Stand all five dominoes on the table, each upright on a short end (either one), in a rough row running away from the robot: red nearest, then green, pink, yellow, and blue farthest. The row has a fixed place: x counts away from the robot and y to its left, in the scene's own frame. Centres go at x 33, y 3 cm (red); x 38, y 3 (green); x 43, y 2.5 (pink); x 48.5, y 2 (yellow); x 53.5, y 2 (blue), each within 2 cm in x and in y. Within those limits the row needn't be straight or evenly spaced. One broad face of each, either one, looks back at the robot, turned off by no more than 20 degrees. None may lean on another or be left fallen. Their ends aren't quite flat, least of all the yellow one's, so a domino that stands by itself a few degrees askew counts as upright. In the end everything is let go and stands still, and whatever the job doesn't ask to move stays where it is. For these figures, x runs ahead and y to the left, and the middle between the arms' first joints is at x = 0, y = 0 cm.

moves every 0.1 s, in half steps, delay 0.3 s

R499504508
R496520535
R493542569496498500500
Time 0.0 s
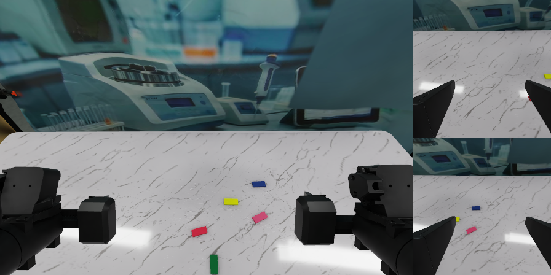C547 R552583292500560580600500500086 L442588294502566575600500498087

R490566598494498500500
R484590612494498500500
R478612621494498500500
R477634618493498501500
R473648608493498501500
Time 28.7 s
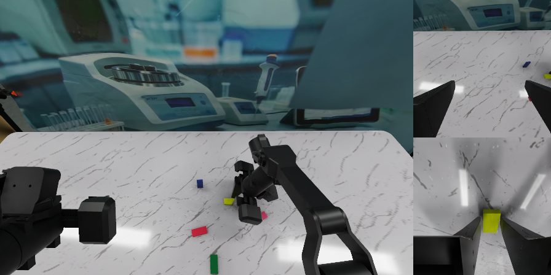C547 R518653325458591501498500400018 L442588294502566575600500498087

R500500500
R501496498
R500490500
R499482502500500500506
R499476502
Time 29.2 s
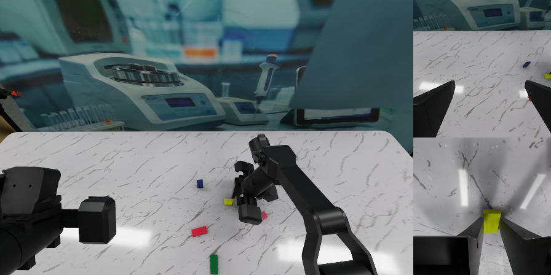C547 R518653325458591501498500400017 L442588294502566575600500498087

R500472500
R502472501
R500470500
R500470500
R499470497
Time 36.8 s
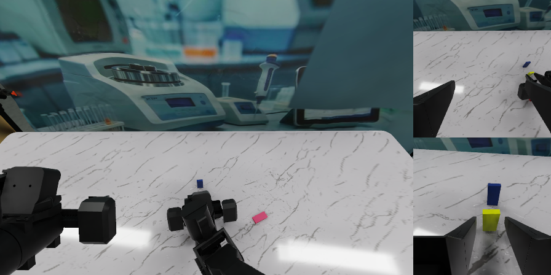C547 R492647324486547587599500516035 L442588294502566575600500498087

R500472500
R500476500
R500488500
hold
hold
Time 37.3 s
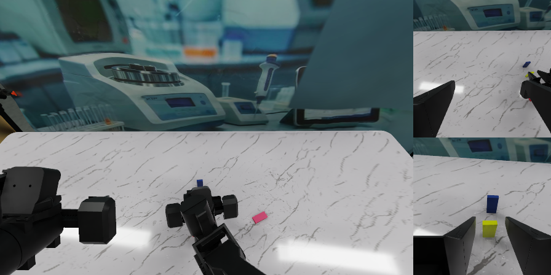C547 R492641324486547587599500516036 L442588294502566575600500498087

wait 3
R518498499498500495500
R566490497495498487500
R626480488490496476500
R672478467487494469500
R685482440483492467500
R675492417482490471500
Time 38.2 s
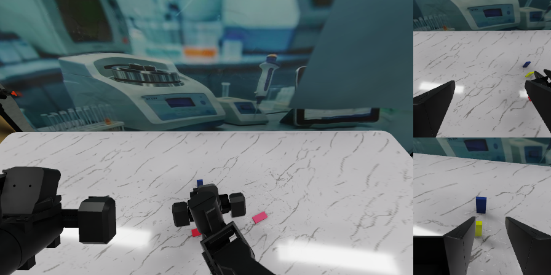C547 R505639323489551585598493516036 L442588294502566575600500498087

R651500409482490475500
R607504419488490482500
R560504445493492491500
R521502476497496497500
R504500495
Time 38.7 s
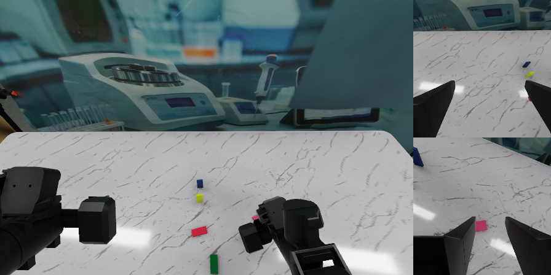C547 R544636304496564577593474526036 L442588294502566575600500498087

hold
hold
hold
L502502501
L504502502500498496500
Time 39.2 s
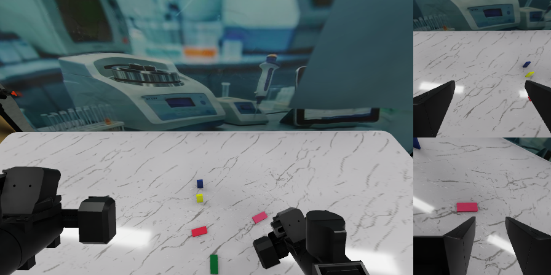C547 R547636301495565576592474528036 L442588294502566575600500497087

L508508506498496490500
L513514510495494485500
L516518513492492482500
L520522515492490477500
L524526516490488472500
L527530518487486469500
L531534519485484468500
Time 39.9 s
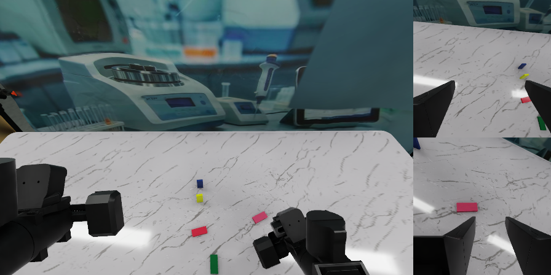C547 R547636301495565576592473528036 L445591297505568573599488504087

L534538518484480465500
L537540520483478463500
L538544518479478461500
L541546517477476462500
L543548516475474461500
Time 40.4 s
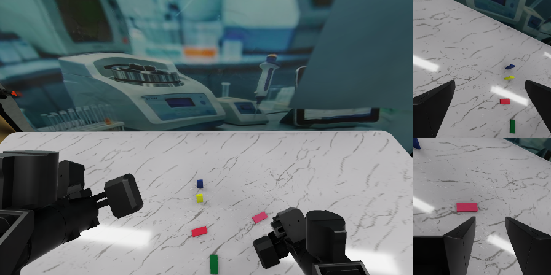C547 R547636301495565576592473528036 L453600301514574566590462523087

L544550514474472463500
L545550512472472462500
L546552510470470464500
L546554508470468464500
L545552506469468465500
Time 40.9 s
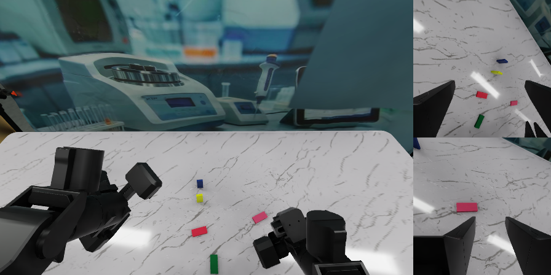C547 R547636301495565576592473528036 L464612304525581553566446552087

L547554502466468468500
L543554501465468470500
L544550499468468474500
L540550497467468475500
L539550495465468479500
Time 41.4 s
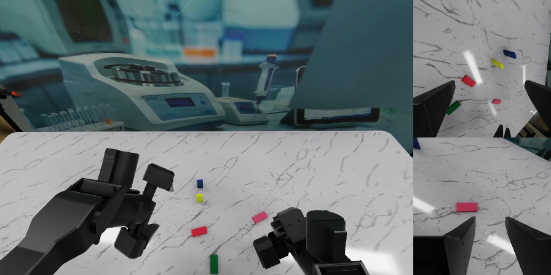C547 R547636301495565576592473528036 L475626305535586538531451582087

L537546494467468480500
L534544492470470483500
L532542492471474486500
L530538491473476487500
L525534491475478487500
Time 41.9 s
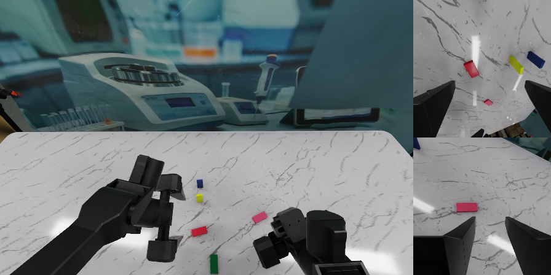C547 R547636301495565576592473528036 L484637304541588525498473596087

L522530490478480491500
L518526492481484494500
L516520494485486494500
L510514496489490495500
L503510497494494498500
